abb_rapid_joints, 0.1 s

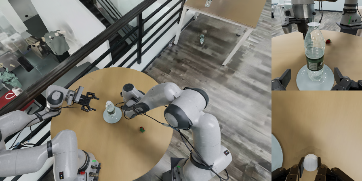R joints 32 32 14 -118 -12 148 42, 407 72 35, -1 0 -100, 19 -98 -1, 31. L joints -74 -68 107 -141 11 123 107, 390 311 156, -8 -91 -41, -100 9 0, 89. Camera -107 -12 1194, 52 4 -85, 6 -100 -1
T_ROB_R: MoveAbsJ [31.8,31.5,13.6,-118.2,-12.2,148.0,42.1], vmax, fine, tool0;
T_ROB_R: g_MoveTo 30.6;
T_ROB_L: MoveAbsJ [-73.7,-68.1,106.6,-140.7,11.0,122.6,107.0], vmax, fine, tool0;
T_ROB_L: g_MoveTo 88.9;

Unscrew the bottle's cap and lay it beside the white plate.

T_ROB_R: MoveAbsJ [32.2,32.6,13.1,-117.9,-12.7,148.8,42.6], vmax, fine, tool0;
T_ROB_R: g_MoveTo 0.0;
T_ROB_L: MoveAbsJ [-73.5,-68.1,106.4,-140.8,10.8,122.4,106.9], vmax, fine, tool0;
T_ROB_L: g_MoveTo 89.2;
